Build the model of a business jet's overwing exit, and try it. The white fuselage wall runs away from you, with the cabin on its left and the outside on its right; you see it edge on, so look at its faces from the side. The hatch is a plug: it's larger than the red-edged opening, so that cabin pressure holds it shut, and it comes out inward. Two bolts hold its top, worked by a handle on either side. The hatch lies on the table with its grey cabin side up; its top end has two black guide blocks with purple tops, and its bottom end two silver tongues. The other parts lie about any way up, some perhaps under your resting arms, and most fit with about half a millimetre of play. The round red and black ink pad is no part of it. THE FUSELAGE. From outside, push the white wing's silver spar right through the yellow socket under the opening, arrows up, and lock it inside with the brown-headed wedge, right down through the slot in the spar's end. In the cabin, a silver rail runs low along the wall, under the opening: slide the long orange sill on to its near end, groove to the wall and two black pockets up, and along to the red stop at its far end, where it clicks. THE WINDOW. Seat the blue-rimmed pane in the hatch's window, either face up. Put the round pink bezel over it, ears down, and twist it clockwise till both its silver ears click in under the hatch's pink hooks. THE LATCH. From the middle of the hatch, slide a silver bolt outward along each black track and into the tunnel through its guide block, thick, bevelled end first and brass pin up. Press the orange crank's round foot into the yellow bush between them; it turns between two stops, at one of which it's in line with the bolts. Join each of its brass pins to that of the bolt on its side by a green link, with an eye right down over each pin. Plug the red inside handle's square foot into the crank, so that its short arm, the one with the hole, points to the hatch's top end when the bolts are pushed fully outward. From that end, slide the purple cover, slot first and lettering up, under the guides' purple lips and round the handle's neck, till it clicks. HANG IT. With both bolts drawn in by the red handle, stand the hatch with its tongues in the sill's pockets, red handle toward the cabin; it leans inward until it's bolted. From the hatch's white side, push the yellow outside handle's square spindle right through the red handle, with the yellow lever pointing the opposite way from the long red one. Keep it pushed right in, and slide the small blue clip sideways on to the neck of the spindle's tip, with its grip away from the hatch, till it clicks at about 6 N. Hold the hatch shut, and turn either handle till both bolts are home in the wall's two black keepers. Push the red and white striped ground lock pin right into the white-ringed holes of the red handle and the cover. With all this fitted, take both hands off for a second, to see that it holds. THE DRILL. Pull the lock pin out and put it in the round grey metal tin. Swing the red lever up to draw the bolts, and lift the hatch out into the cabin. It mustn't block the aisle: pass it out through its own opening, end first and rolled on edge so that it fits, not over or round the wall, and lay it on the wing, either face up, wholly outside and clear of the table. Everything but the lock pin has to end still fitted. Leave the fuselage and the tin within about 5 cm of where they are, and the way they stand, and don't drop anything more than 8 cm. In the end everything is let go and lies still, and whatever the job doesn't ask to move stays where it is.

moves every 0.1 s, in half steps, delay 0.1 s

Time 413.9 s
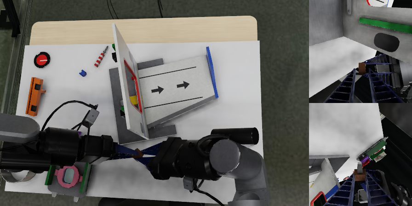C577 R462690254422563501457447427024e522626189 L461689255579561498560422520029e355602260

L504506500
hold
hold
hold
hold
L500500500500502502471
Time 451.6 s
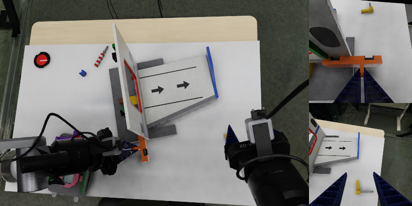C577 R527665273483566574598501522058e557576172 L459702261575564513517501401008e354617240

L500500500
L500500500
hold
hold
hold
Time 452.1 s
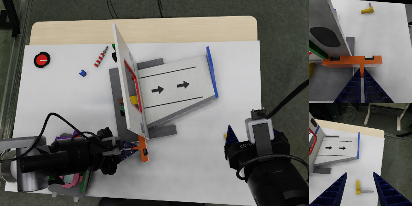C577 R527665273483566574598501522058e557576172 L460702261575564514517501401008e354617240

L500500504498500500494
L498500506
L498500506
L500500500
hold
hold
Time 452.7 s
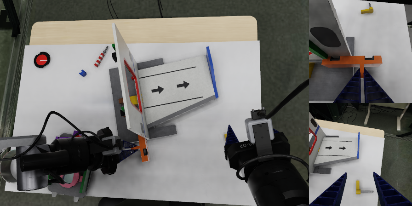C577 R527665273483566574598501522058e557576172 L460701261575564513517500401008e354617241

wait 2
L500500500
L498500498
L498500500
L498500504
L498500506
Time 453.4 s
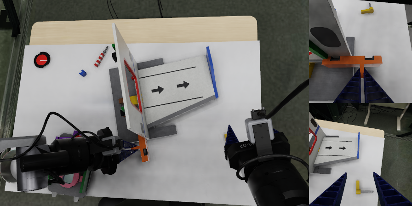C577 R527665273483566574598501522058e557576172 L460701261575564513517500401008e354617240

L496500508
L497500510
L497500512
L497500514
L495500516
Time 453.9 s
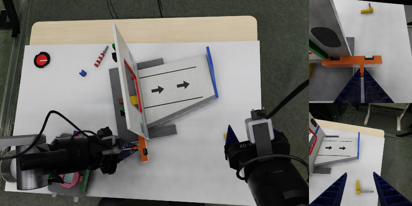C577 R527665273483566574598501522058e557576172 L459701261576564512517499401008e354616241

L495500516
L497500516
L497500516
L495500516
L497500514
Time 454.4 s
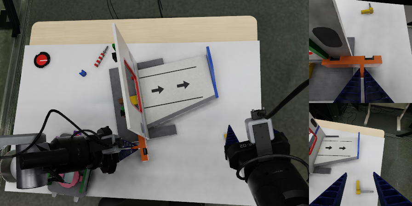C577 R527665273483566574598501522058e557576172 L459701262576564512517499401008e354616242

L496502506
L498502502
hold
L496500508
L497500512
L497500510
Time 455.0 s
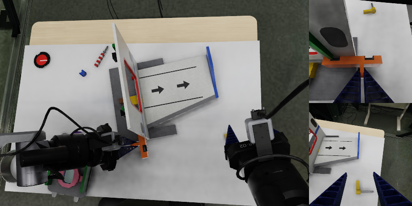C577 R527665273483566574598501522058e557576172 L459701263575564513517500401008e354616243

L497500510
L497500512
L497500510
L497500510
L497500512
